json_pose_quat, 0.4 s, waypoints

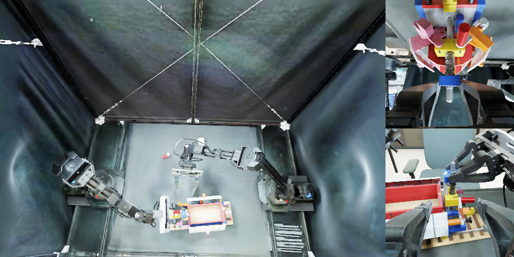R -45 28 181, -99 5 -13, 4 100 3, 62. L -135 32 181, 8 -87 -49, 100 9 0, 27. Camera -229 15 1235, 45 -1 -89, 2 -100 2
{"right": {"position": [-0.045, 0.028, 0.181], "rotation": [0.659, -0.005, -0.752, -0.026], "gripper": 0.062}, "left": {"position": [-0.135, 0.032, 0.181], "rotation": [0.371, 0.582, 0.638, -0.342], "gripper": 0.027}}

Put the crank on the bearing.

{"right": {"position": [-0.044, 0.028, 0.181], "rotation": [0.659, -0.005, -0.751, -0.026]}, "left": {"position": [-0.129, 0.099, 0.202], "rotation": [0.291, 0.513, 0.717, -0.371], "gripper": 0.042}}
